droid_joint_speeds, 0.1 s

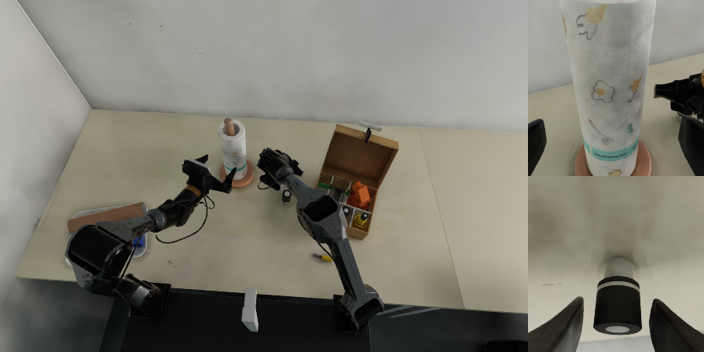R joints 36 138 -108 -38 55 -94, 498 -96 49, 49 -29 -82, 52 86 0, 48. L joints -25 91 -33 0 -37 0, 387 127 194, 88 -38 -29, -39 -92 0, 99. Camera -97 -41 1021, 48 2 -88, 6 -100 1

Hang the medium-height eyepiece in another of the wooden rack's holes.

[0.01, 0.00, 0.03, -0.05, -0.02, -0.01, 0.58, 0.00, 0.00, 0.00, 0.00, 0.00, 0.00, 0.00]
